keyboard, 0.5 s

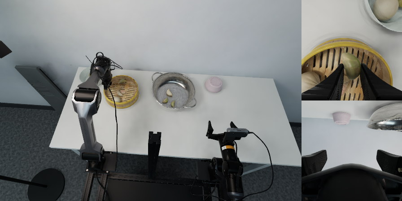R 352 794 346, 6 25 97, -100 4 5, 99. L -251 875 646, -11 98 15, -1 -15 99, 24. Camera 981, 1 86 52, 100 -1 0

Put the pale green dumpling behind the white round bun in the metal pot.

L> d2 s1 x11
